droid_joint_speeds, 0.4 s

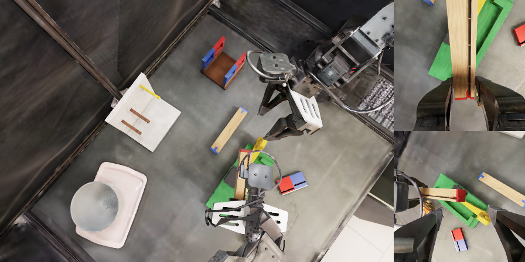R joints -8 -32 37 -2 44 50, 55 -143 241, 12 63 -77, 58 -67 -46, 58. L joints -7 14 1 9 66 -44, -25 19 134, 11 -17 -98, -84 -54 0, 28. Camera 97 35 766, 12 -14 -98, -77 -64 0

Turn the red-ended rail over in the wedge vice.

[0.27, 0.07, 0.17, -0.97, -0.41, 1.56, 0.10, -0.06, -0.18, 0.11, 0.31, -0.23, -0.93, 1.00]
